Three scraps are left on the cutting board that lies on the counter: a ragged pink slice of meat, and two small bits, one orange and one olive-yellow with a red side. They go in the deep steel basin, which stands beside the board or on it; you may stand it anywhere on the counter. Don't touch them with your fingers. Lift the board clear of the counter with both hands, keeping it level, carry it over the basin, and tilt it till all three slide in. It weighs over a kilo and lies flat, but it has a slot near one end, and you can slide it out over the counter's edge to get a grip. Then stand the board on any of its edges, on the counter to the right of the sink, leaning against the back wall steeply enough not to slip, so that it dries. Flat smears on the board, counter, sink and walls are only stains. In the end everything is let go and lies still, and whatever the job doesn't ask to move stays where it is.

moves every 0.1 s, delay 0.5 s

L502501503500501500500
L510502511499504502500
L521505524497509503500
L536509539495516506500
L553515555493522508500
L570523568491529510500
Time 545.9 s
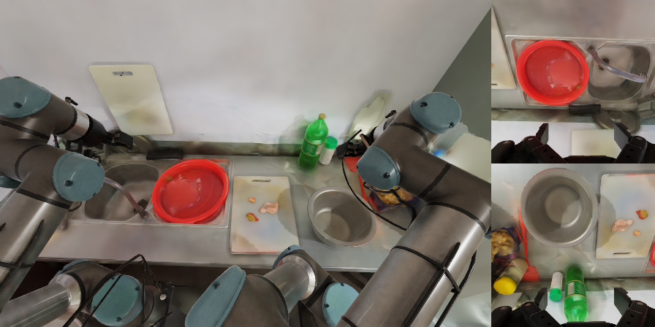C548 R586628369500588547400499503088 L402623374501587549400501501087

L588534579490534512500
L573530563492528509500
L585540567491532510500
L598553570490535510500
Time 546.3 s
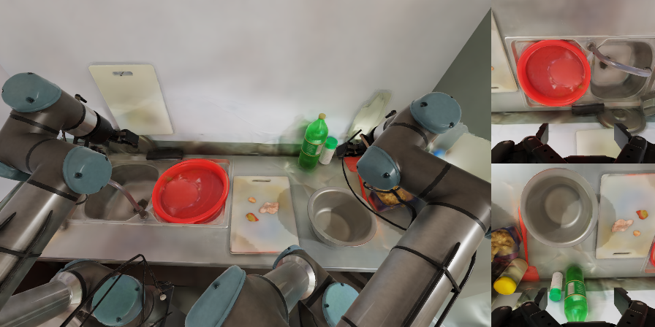C548 R586628369500588547400499503088 L407625380502589546400498509087

L581545556492529508500
L597560559491534510500
L611575559490538510500
L591563546492531508500
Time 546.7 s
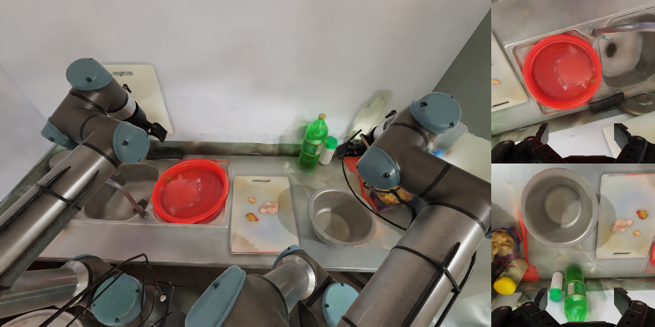C548 R586628369500588547400499503088 L425632397505592538406491534087

L605580545491535509500
L578561531493526506500
L593579530492531507500
L604596527491535508500
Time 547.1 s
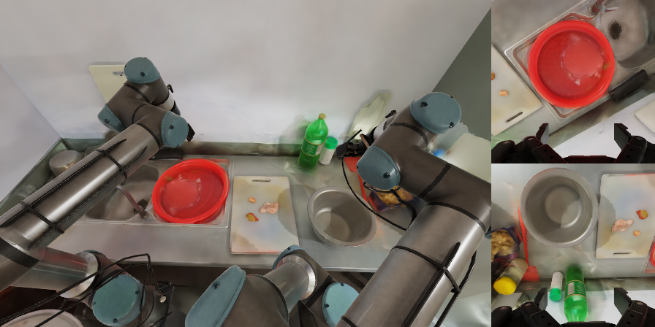C548 R586628369500588547400499503088 L447645412507596529420488559087

L586581520493529507500
L595596515492532507500
L596605508491533507500
L576584505493526505500
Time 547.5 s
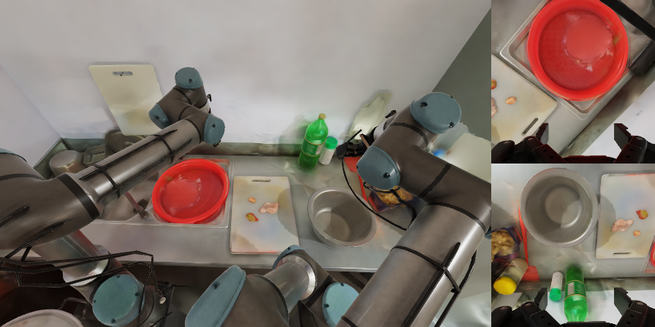C548 R586628369500588547400499503088 L469662423507598520439488578087

L577592500493527505500
L572592495493526505500
L569592491493526505500
L560584489494523504500
